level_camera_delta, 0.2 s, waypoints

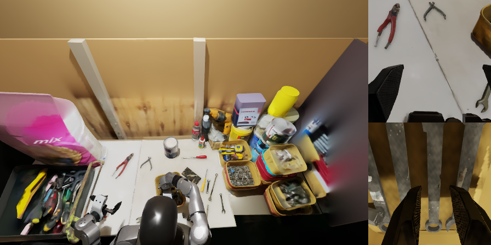R -85 1030 309, 0 100 -1, -97 -1 -24, 27. L -345 864 221, 30 59 75, 94 -4 -34, 82. Camera 1051, 2 75 66, 100 -2 0

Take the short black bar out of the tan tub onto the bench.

R502509502500500499501 L500500500500500500500
